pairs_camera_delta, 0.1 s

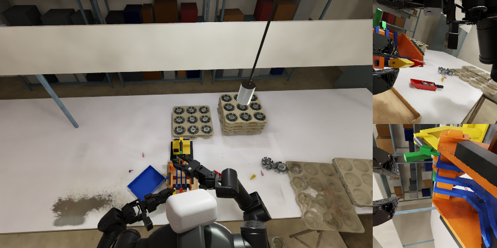R -61 195 1034, -71 -30 64, -69 49 -53, 37. L -73 385 1019, 86 -24 46, 0 89 45, 17. Camera 1258, 0 -64 -77

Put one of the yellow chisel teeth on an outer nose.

R: position x=+0 y=+0 z=+0 grip=+1 | L: position x=+0 y=-1 z=+4 rotation rx=+0.0 ry=+0.0 rz=-0.1 grip=-17
